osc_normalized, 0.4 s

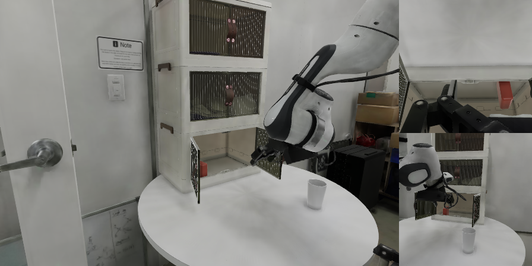R 612 -139 177, 62 -3 -79, 5 100 0, 87. Camera 46 500 486, 82 -53 -23, -54 -84 0

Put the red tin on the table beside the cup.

[0.255, 0.119, -0.058, -0.001, -0.086, 0.068, -0.89]
